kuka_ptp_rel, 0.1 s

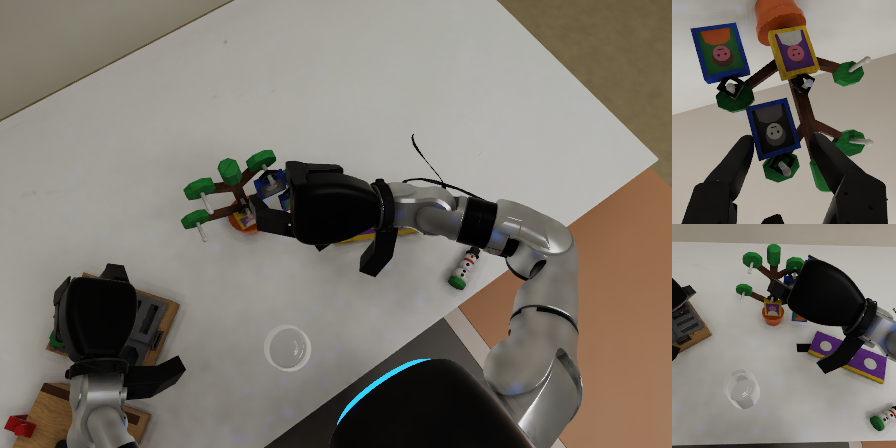R joints -51 -58 47 -3 -73 -5 -35, 385 -36 167, 90 23 -36, -12 95 29, 53, tips -4 66 147, -1 135 144, -47 55 75. L joints -37 56 -17 26 80 -21 18, 418 277 70, 53 46 -71, 65 -76 0, 43, tips 13 76 135, 14 136 133, 55 59 66. Camera 116 21 765, 28 -17 -95, -54 -84 -1

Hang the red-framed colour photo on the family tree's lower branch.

R: PTP_REL {A1 0.46, A2 -0.58, A3 -0.26, A4 -1.09, A5 0.18, A6 0.27, A7 0.34}
R: GRIP(62.2)
L: PTP_REL {A1 -0.09, A2 0.32, A3 0.26, A4 -0.46, A5 -0.41, A6 -0.29, A7 -0.46}
L: GRIP(34.8)
